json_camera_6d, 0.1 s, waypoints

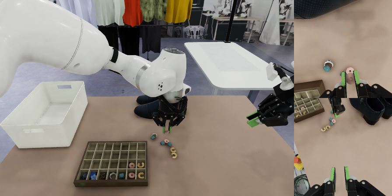R 345 72 543, -53 55 65, 38 -53 76, 22. L 85 134 715, 0 82 57, 100 1 -1, 21. Camera 577, 0 -82 -57
{"right": {"position": [0.345, 0.072, 0.543], "rotation": [-0.757, -0.650, -0.069, 0.384, -0.528, 0.757], "gripper": 0.022}, "left": {"position": [0.085, 0.134, 0.715], "rotation": [0.016, -0.565, 0.825, 1.000, 0.006, -0.015], "gripper": 0.021}}

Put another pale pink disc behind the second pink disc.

{"right": {"position": [0.345, 0.073, 0.543], "rotation": [-0.756, -0.651, -0.067, 0.386, -0.527, 0.757], "gripper": 0.022}, "left": {"position": [0.056, 0.146, 0.696], "rotation": [0.153, -0.558, 0.816, 0.988, 0.085, -0.127], "gripper": 0.000}}
